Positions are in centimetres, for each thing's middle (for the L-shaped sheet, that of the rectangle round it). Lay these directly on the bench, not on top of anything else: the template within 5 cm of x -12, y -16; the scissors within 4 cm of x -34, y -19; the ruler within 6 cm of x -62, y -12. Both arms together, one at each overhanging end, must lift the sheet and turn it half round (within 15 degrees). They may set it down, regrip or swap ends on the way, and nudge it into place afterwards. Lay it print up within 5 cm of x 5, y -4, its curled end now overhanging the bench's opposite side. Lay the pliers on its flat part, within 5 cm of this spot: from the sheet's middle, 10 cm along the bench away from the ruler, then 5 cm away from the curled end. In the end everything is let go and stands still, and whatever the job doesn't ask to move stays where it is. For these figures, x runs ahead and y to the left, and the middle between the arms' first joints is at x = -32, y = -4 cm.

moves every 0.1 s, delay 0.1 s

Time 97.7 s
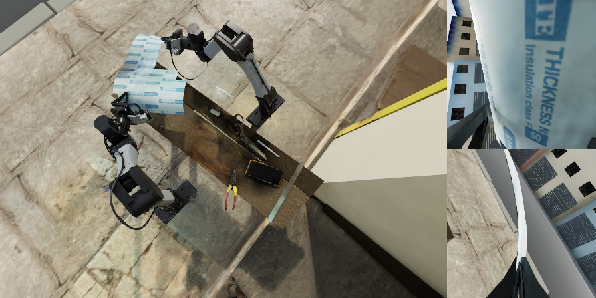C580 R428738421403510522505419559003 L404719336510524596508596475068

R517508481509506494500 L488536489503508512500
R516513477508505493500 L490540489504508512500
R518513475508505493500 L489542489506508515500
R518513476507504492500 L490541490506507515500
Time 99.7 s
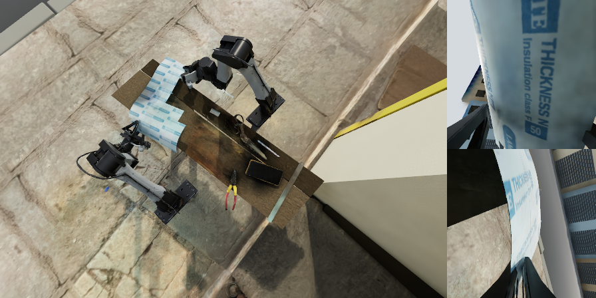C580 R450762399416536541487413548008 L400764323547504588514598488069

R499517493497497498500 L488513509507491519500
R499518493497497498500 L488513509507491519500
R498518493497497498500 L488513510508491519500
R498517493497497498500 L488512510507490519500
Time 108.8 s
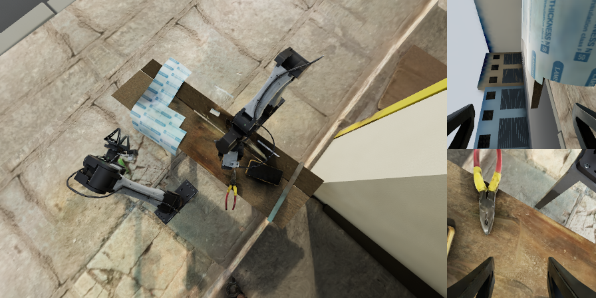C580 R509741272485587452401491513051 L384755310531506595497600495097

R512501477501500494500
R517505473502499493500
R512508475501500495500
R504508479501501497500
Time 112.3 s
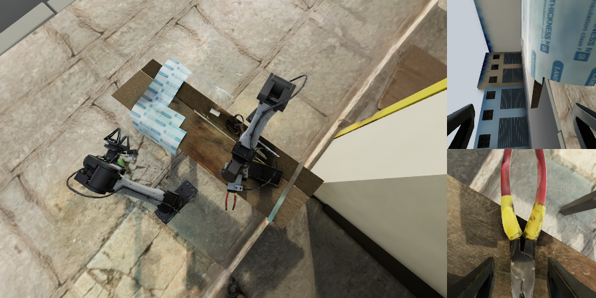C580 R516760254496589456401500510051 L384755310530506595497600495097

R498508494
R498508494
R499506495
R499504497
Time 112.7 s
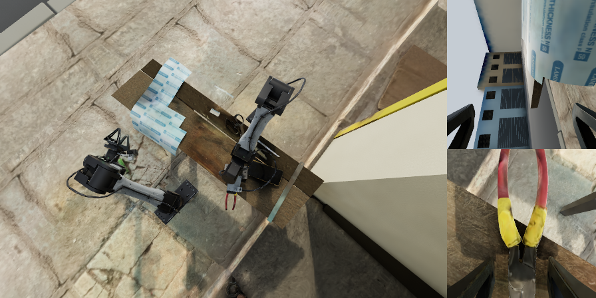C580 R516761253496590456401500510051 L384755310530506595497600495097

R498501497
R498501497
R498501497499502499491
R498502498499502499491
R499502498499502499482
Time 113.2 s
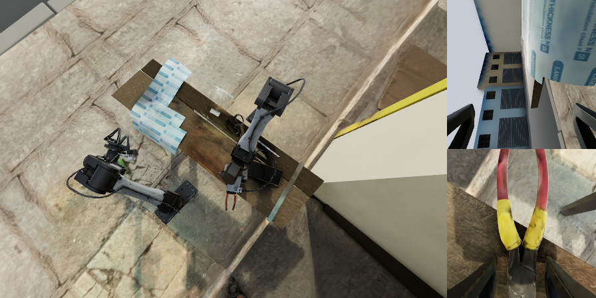C580 R516762252495589455401500511043 L384755310530506595497600495097

R499501499500501499482
R500501500500501500482
R500500500500500500482
R501500501500500500484
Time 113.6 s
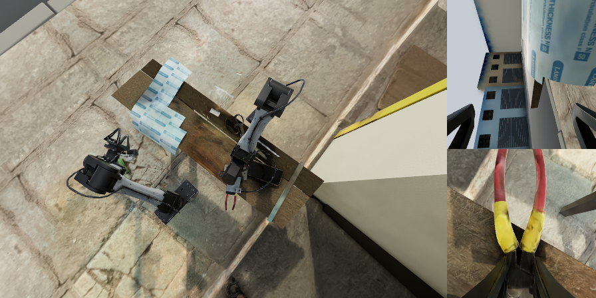C580 R516762252495589455401501512025 L384755310530506595497600495097

R501500501500500500491
R501500501500500500491
R501492501500500500491
R501483501
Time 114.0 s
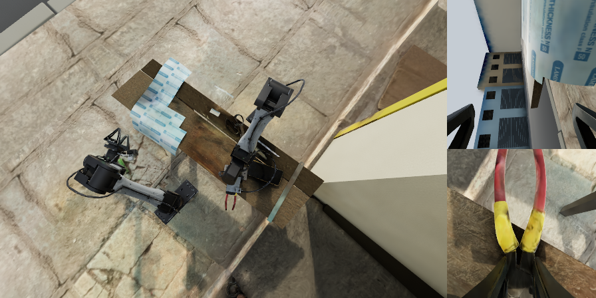C580 R516762252495589455401501512025 L384755310530506595497600495097

R500469500
R500456499
R497459495496500502490
R493462488492500504490
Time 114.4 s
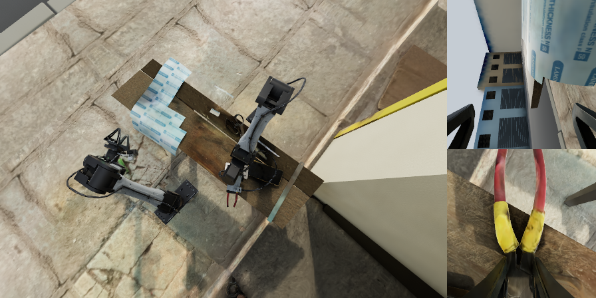C580 R517758255498592462401504513025 L384755310530506595497600495097

R493469487492499504490
R496475492493499503490
R496476492494499503490
R496476492494499503490
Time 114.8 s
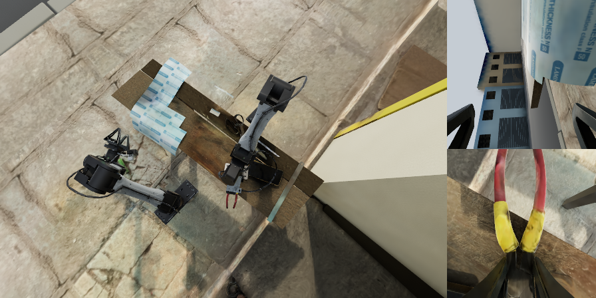C580 R517756254497592460401503513025 L384755310530506595497600495097

R497479493494499503490
R498486495496499502490
R499494498
hold
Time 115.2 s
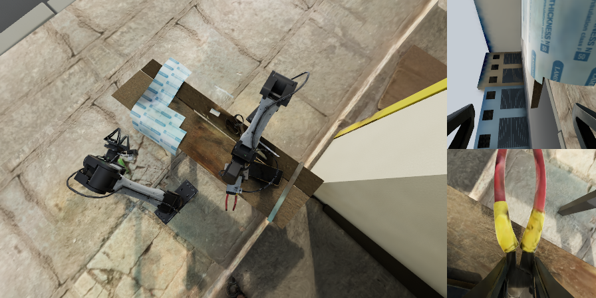C580 R516751252495589455401501513025 L384755310530506595497600495097

hold
R502501500
R501502500
hold
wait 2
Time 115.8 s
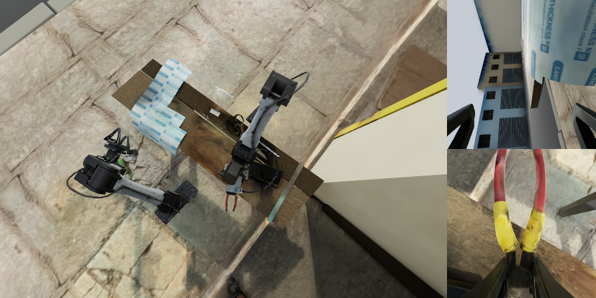C580 R516750252495589455401501512025 L384755310530506595497600495097

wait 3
R496500507500501500490
R492499513500502500490
R485497525500503500490
R480494536500505500490
R485496535501504500490
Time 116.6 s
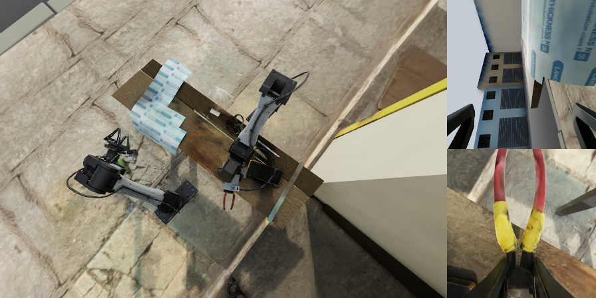C580 R511749256494589454401501515025 L384755310530506595497600495097

R487498536501503500490
R488501538501502499490
R485501543502503498490
R491502531
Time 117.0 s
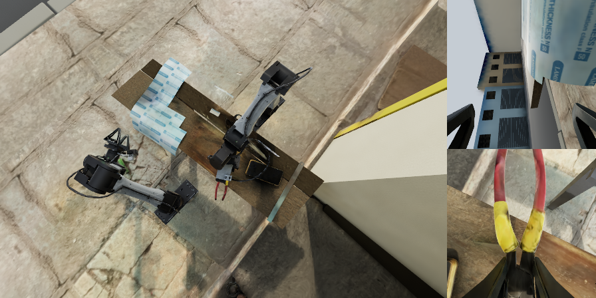C580 R503746267491589455402500521025 L384755310530506595497600495097

R492501530501501499490
R491502534501501498490
R487501541500502498490
R492503530
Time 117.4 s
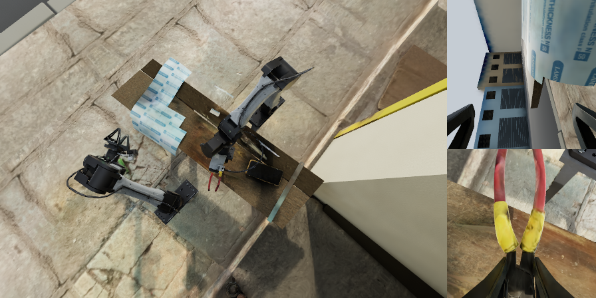C580 R496744276489589456403500525025 L384755310530506595497600495097

R494503529500500499490
R494504532501500498490
R489503539501502497490
R493503528
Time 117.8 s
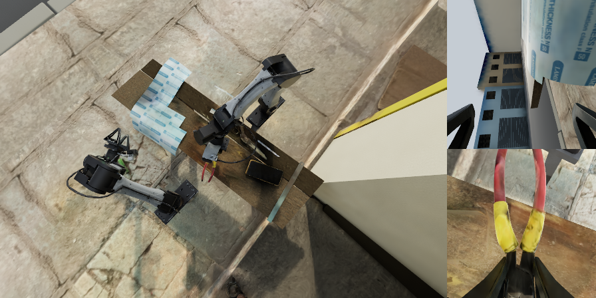C580 R491743286488589457404501529025 L384755310530506595497600495097

R491501525499500500490
R488498527498500500490
R484498534498502499490
R487497524
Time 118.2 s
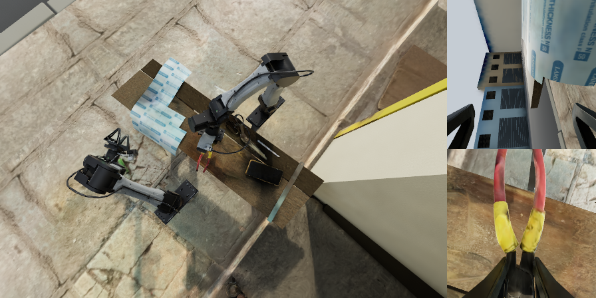C580 R485743298486590458406501534025 L384755310530506595497600495097

R485497521498500501490
R484499524498500500490
R481502532498502499490
R487505522
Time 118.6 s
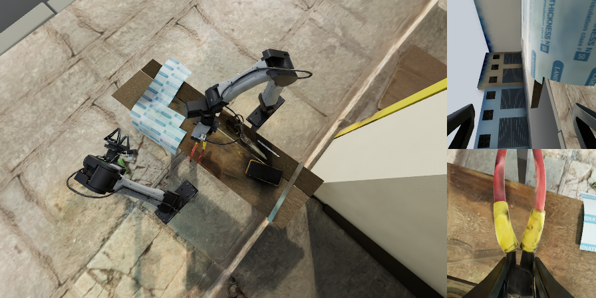C580 R479741306482589458407499537025 L384755310530506595497600495097

R488507521499500497490
R486507524499500496490
R480507531498502497490
R486507523
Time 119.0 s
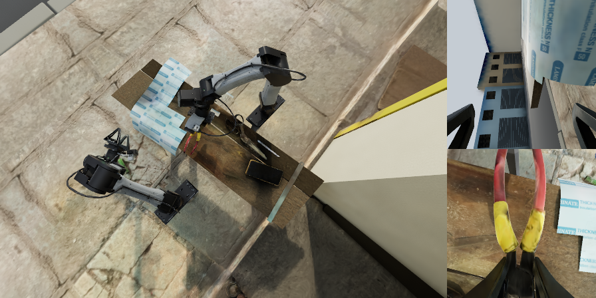C580 R471741317480589459409499541025 L384755310530506595497600495097

R488508522498500498490
R487508524498500497490
R481508530497502497490
R487508522498501497490
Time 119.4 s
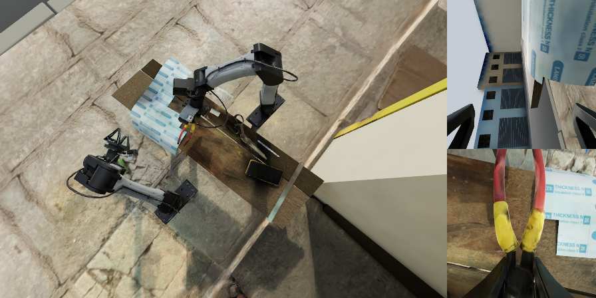C580 R466741325480589460410499543025 L384755310530506595497600495097

R487509521498501497490
R486509524497501497490
R481510530497502498490
R488510523497502498490
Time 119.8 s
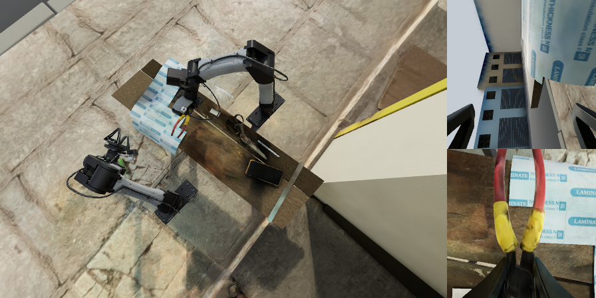C580 R459741336477589461412498547025 L384755310530506595497600495097

R488510521497501497490
R486510523497501497490
R480510530497502497490
R488511523497502497490
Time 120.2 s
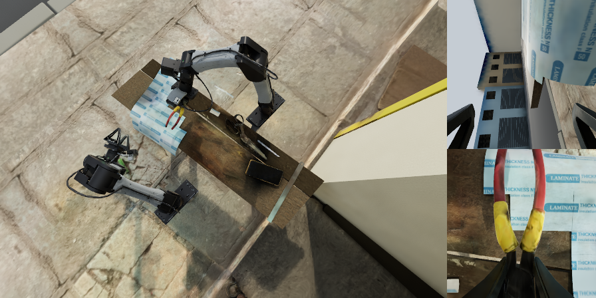C580 R453741343477589462413498549025 L384755310530506595497600495097

R488512522497501497490
R486512524496501497490
R480512529496502498490
R488513523497502498490
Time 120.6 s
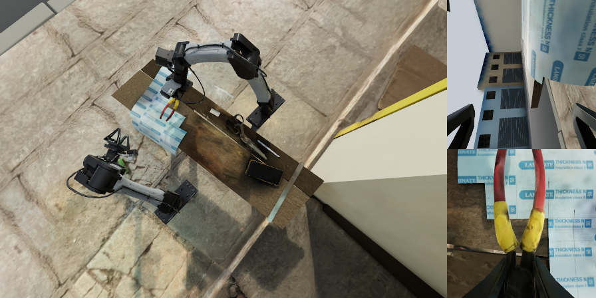C580 R446741353476589462414498551025 L384755310530506595497600495097

R489513522497502497490
R486512523496501497490
R479513529496502498490
R488515523496502498490
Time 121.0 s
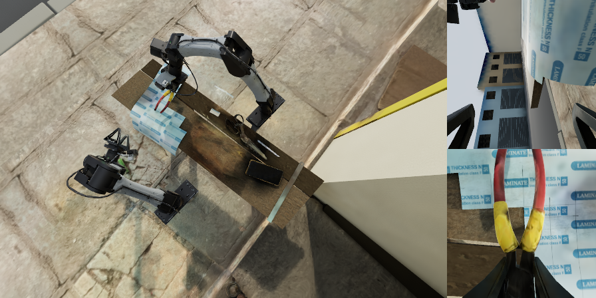C580 R439742363474589463416498554025 L384755310530506595497600495097

R488515523496502497490
R486514524496502497490
R479514529496502499490
R481520532496503498490
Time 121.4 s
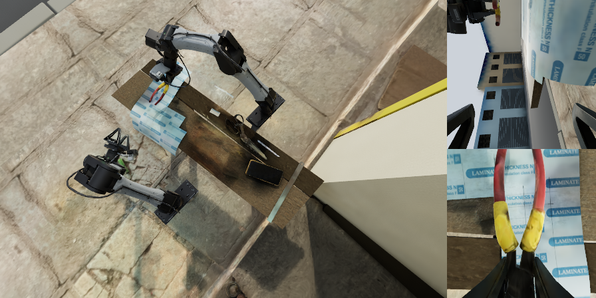C580 R433742373473589464417498556025 L384755310530506595497600495097

R483525531496503498490
R489534519496502498490
R496542507496500497490
R501541498495499497490
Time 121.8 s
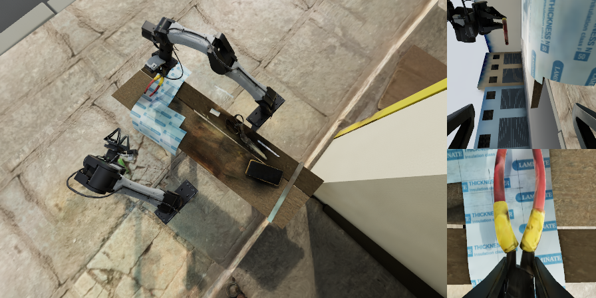C580 R428747381472589465419498558025 L384755310530506595497600495097

R503540495495499497490
R508540493494500495490
R509539493494500494490
R508531493494500495490
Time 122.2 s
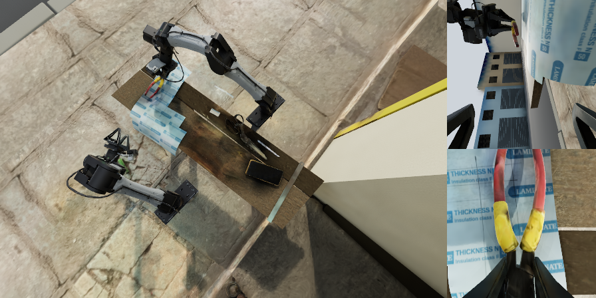C580 R427754381471589465419496558025 L384755310530506595497600495097

R508526493495500495490
R509525493494500495490
R509524493494500495490
R508523493495500495490
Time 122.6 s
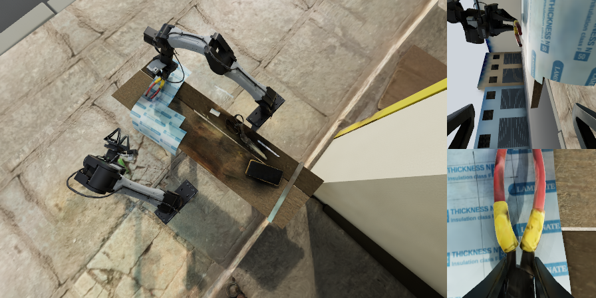C580 R427755381471589465418496558025 L384755310530506595497600495097

R508522493495500495490
R507519494495500496536
R504513496497500497536
R503508499499501498520
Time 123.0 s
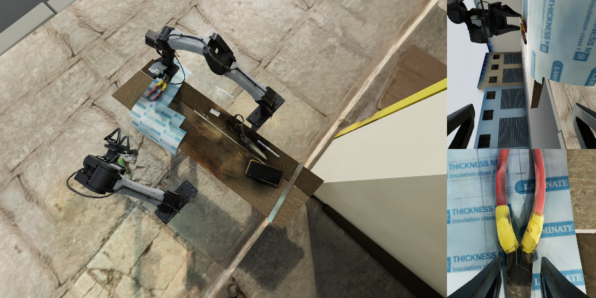C580 R428758379473588461418500558059 L384755310530506595497600495097

R504508501
R504508502
R503505502
R502497503
